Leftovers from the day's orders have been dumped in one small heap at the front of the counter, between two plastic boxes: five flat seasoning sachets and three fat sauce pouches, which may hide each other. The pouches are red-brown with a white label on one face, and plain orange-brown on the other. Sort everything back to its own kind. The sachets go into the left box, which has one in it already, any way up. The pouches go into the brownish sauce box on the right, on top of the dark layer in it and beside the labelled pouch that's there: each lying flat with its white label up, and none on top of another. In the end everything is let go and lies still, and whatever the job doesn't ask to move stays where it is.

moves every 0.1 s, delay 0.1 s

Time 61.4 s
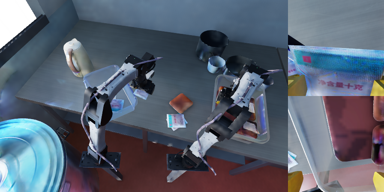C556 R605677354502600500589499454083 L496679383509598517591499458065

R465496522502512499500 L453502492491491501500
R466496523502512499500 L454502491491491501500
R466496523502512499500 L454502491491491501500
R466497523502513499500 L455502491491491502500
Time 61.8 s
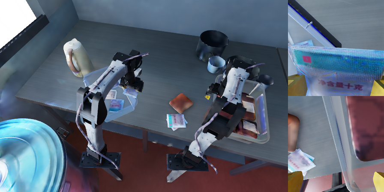C556 R593677362501600500585499448083 L480679384505599513595499470065

R467498524501513499500 L455502491491491502500
R469501525501513499500 L455503491491491502500
R470505526501513500500 L455502490491491502500
R472513524501512500500 L459506490491491502500
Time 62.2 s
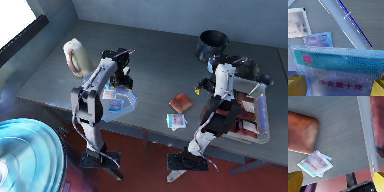C556 R581677369502600500581499441083 L466679385502600508598499482065

R474517523501512500500 L464509490491491502500
R476523523501512500500 L472518490492494501500
R477530521501512500500 L478527490492497501500
R479536519500511501507 L487538490493499501500
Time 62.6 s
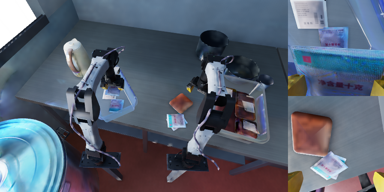C556 R572682374501600499576498435083 L454681384500600503600500492065

R480537520501511501507 L494542495495500500500
R481538521502511500506 L498545498
R480539522502510500500 L499547500
R479539522502510500500 L499549501499500499500
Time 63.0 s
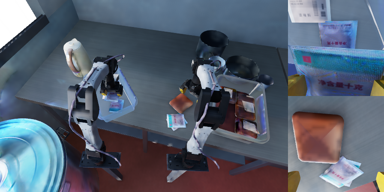C556 R565693378500600497570498428090 L452693382499600497600501493065

R480539522503510500500 L499550501498500499500
R486527516503508500500 L500543503
R493515511503506500500 L499539502
R498505508503504500500 L499533500
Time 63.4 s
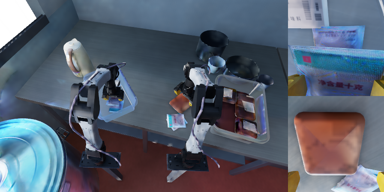C556 R559704382500600498565498424091 L452705382499600497600501492065

R499503506 L499530498
R499503503 L499524496497500500529
R499503502 L499518494497500500528
R499503501 L499498493497500500518
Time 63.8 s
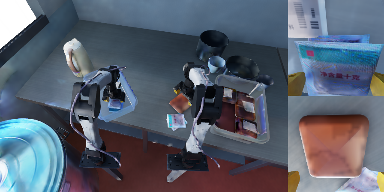C556 R559704383499600500563500422091 L452711384499600499600500492084

R499503500 L498482492496500500500
R499503499 L498467491496500500500
R499502499 L499469492497500500500
L498465489
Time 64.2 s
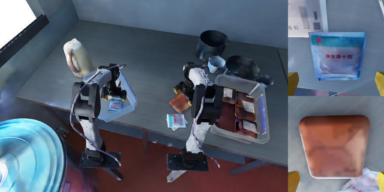C556 R559704384499600500562500422091 L452706385499600499600500492093

L497462486496500500500
L498457487497500500500
L498464488
L497469486
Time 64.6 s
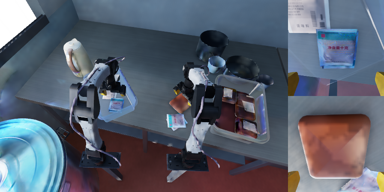C556 R559705383499600499562500422091 L452694386500600501600500493093

L497475485496500500500
L497478486496500500500
L497480488497500500500
L497482488
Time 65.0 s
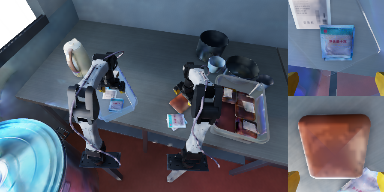C556 R559705383499600499562500422091 L452687385500600501600500493093

L497484489
L498486490
L498487491
L498488491
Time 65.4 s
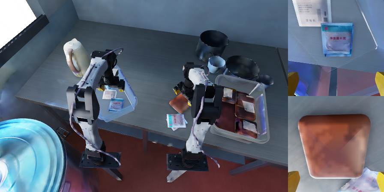C556 R559705383499600499562500422091 L452682385500600501600500493093

L498489491498500500500
L498493491
L498495492
L498496493
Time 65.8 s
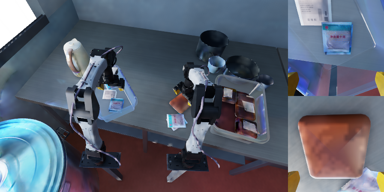C556 R559705383499600499562500422091 L452680384500600501600500493093

L498497493
L498498494
L498498493
L498498494
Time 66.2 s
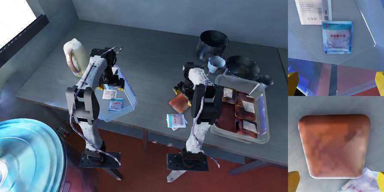C556 R559705383499600499562500422091 L452679384500600500600500493093

L498498495
L499498497
hold
hold
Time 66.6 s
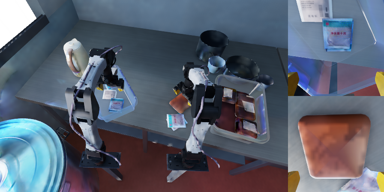C556 R559705383499600499562500422091 L452679383500600500600500493093

hold
hold
R498513501 L511500491503496493500
R495527502 L522499483507492487500
R495540501 L532497476510488481496
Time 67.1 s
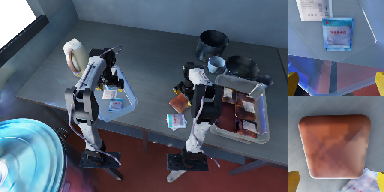C556 R558706384500600500563500422091 L452679381501600500600499494093

R496546499 L538494479512486478500
R499538501 L543495483513485476494
R500528504 L544497486511485474500
R500515505503501499500 L545498486510485473495
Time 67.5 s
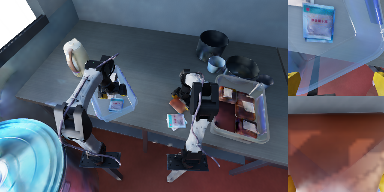C556 R557719383500600497563498423091 L460677369518598511598481505088

R500508503 L545496487510485473500
R500504500 L545494487509485472495
R500504497 L545492487508485471500
R500504495499501500495 L544491488507485471495
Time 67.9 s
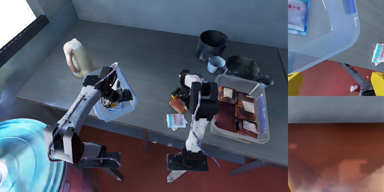C556 R557721385500600501563500423091 L471677360537590524590459515082

R500503495499501500495 L544491488507486470500
R500502496499500500490 L544490488506487470495
R500502496499500500490 L543488488505487469500
R500502496499500501490 L544485488505487468500
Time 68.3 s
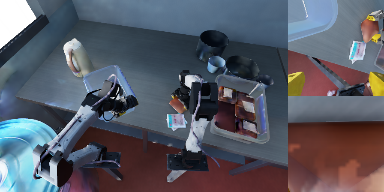C556 R557721385501600500563500422081 L482677351554577534575438521077

R500502497499500501490 L543484489504487468500
R500502497499500501490 L542483490504487468495
R500502497499500501490 L540481491504486467495
R500489497499500501490 L529481500503488475500
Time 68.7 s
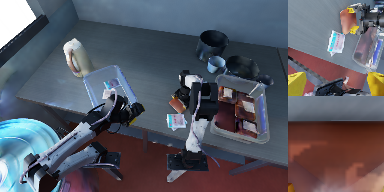C556 R557721384501600501563500422071 L494677342570560540555420523073

R499479497499500501495 L517480509503490482500
R500471499499500501495 L509480516503491487500
R500470499500500501495 L506485512503494491500
R500465504502500501505 L506491509502496494500
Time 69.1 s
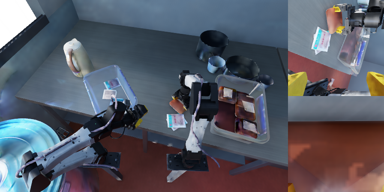C556 R557720382501600497563497422071 L499674341575549546542413525072

R500463508505500500500 L505495507502497496500
R500461511506500500500 L505495505502499497500
R500461512507500500500 L504496503502500497500
R500463511507500500500 L503497501
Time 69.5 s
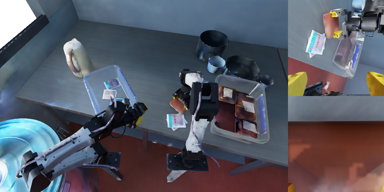C556 R557717381501600494563495422071 L499672343575545549537411525072

R500464510506500500500 L502499500
R500465509506500500500
R500465510507500500500
R500467509507500500500
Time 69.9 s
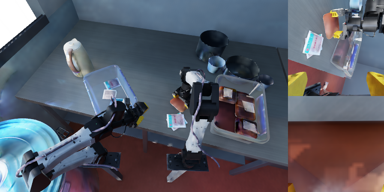C556 R557713382501600494563495423071 L500672343576543550536410524072

R500469509507500500500 L500501498
R500471510507500500500 L500501498
R500472511507500500500 L500502499
R500473511508500500500 L499502499
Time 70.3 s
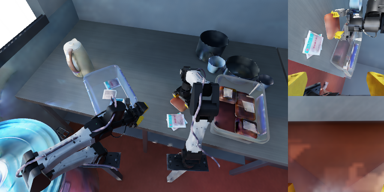C556 R557712381501600493563494423071 L500672343576543550536410524072

R500474511508500500500
R500474511508500500500
R500477510507500500500 L500502500
R500485507504500500500 L500502500
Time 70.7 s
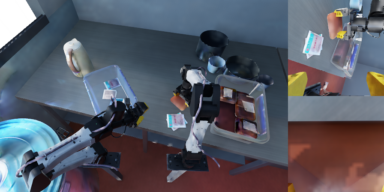C556 R557708383501600497563498422071 L500672343575543550536410524072

R499496502
R499503498
R499504498
R499504499
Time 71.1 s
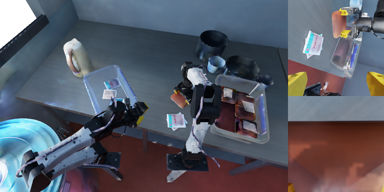C556 R557704384501600500563500422071 L500672343575543550536410524072

R499504500
R499504500
R499504500
R499504500
R500504500
R500504500
R500504500
R497491491500502501500 L509504504502500497500
R494479483500505501500 L519508509504500494500
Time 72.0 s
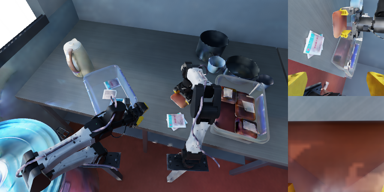C556 R557705384501600500563500422071 L500672343575543549536410524072

R494474480500505501500 L521508511504499493500
R493463474500506500500 L525503513506499490500
R492457471501507500500 L527494517509498486500
R493462473500507500500 L524488516510498485500
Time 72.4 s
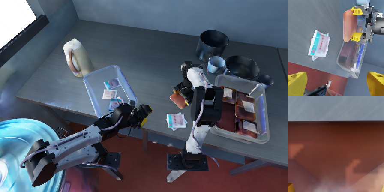C556 R555699380500600499559499419071 L506681345576545547538411524072

R496472480500505500500 L528489518510497483500
R499484488500503500500 L531489519511497481500
R501490494 L536491521511497480500
R501490497 L536490521512497479500
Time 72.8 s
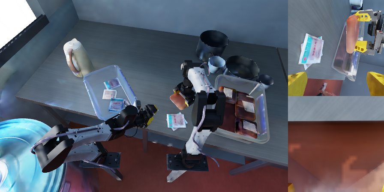C556 R554693375500600498556498417071 L514687349579537549531407519072

R500490497 L537483522513497476500
R501490497 L537479522514498475500
R501490498 L537475522514498475500
R501492499 L539469523515498474500
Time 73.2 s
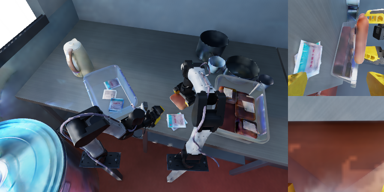C556 R554693374500600498555498417071 L524696355581528551524404514072

R500496500 L540463524513498477500
L538465524510498481500
L534468523507498486500
L530477520504498490500
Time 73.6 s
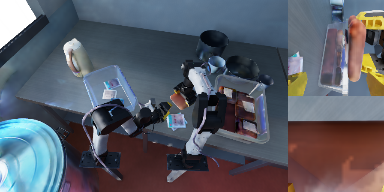C556 R554691374500600499555499417071 L536693362584510554509401504072

L524488515501499494500
L515494509500499496500
L512498508
L512500508
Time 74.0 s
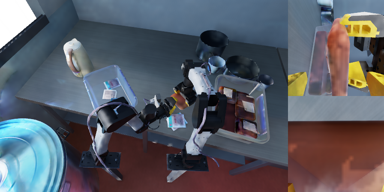C556 R554691374500600499555499417071 L543689367584503554504400501072

L514500509
L513500508
L511501507
L510501507
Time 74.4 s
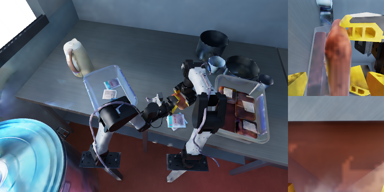C556 R554691374500600499555499417071 L546688369584503554503400500072

L511501507
L510500506
L507500504498499499495
L505500503498499499495
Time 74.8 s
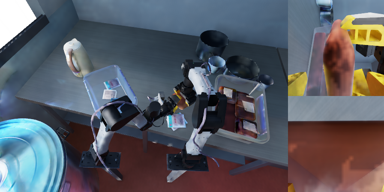C556 R554691374500600499555500417071 L548689371584503554504400501071

L503501502498499499490
L503499502499499498490
L503498502499499498490
L504498502499499498490
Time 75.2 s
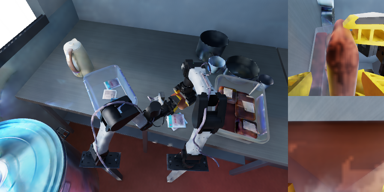C556 R554691374500600500555500417071 L549689371584504554504400501058

L503498502499499498490
L502499502500499499490
L500500501500500499490
L500500501500500500490
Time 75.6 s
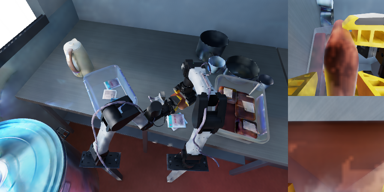C556 R554691374500600500555500417071 L549689371584504555503400502044

L500498500500500499490
L500498500501500499490
L500498500501500500490
L500500500500500500490
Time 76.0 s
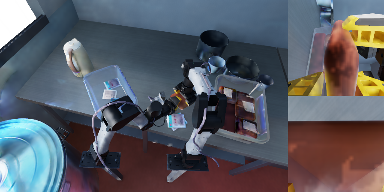C556 R554691374500600500555500417071 L549689371583503555502400502029

L500502500500500501490
L500503499500500501490
L500504499499500502490
L499504499499500502490
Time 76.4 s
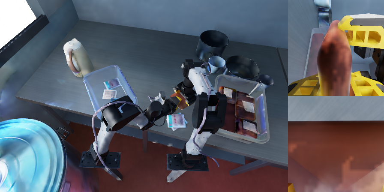C556 R554691374500600500555500417071 L550688371583502555501400501020

L499505499499500502490
L499505499499500502491
L499505499499500502495
R500500499500500500523 L499505499499500502495
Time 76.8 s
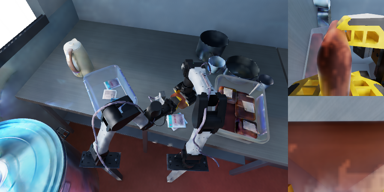C556 R554691374500600500555500417071 L550687371583501555501400501017

R500500499499500500523 L499505499499500502495
R500500499499500500514 L499502500500500501492
L500488500503500496495
R500487498500500500500 L501480501505500493495
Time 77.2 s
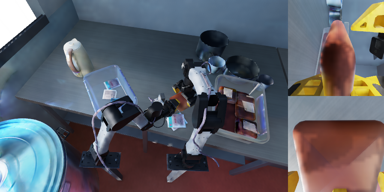C556 R554690375500600500555500417093 L549694371583511555509401506016

R500474498501500500500 L502479501505500493505
R500465499502500500500 L501479501505500493500
R500473497 L501481501504500494500
R500478493500500500500 L501485501504500495500
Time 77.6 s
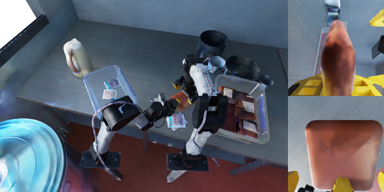C556 R554683376500600503555503417093 L549692371583508555507400505016

R500482492 L501489501503500496500
R500480494 L501492501
R500481496501500500500 L501496501
R500485495
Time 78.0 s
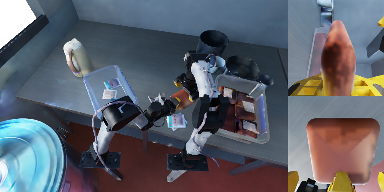C556 R554677376500600504555503417093 L549689371583503555503400502016

R500489495
R500489496501500500500
R500489497
R500490498
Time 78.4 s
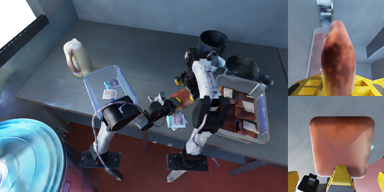C556 R554673375500600504555504417093 L549689371583503555503400502016

R500490498
R500493499 L500501500518500513500
R500497498 L500502500537500525500
R500499498 L500502500553500534500
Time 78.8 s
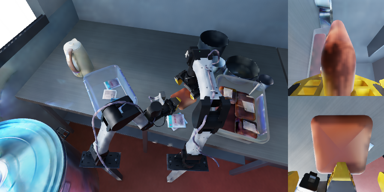C556 R554671375500600505555504417093 L549689371583503555507400494016

L500502500561500539500
L500502500565500542500
L500502500567500543500
L500502500568500544500
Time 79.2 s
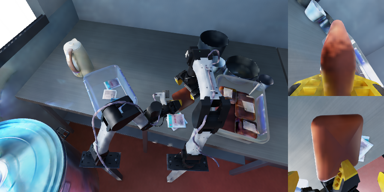C556 R554671375500600505555504417093 L549689371583502555539428443016

L500501500568500544500
L500501499569500544500
L500501499569500544500
L500501499569500544500
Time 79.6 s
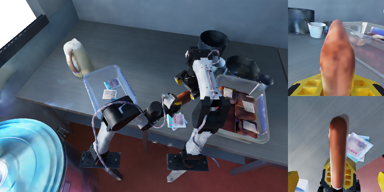C556 R554671375500600505555504417093 L549689371584502555555497416016

L500501500569500544500
L500501500568500544500
L500501499568500544500
L501501499568500544500
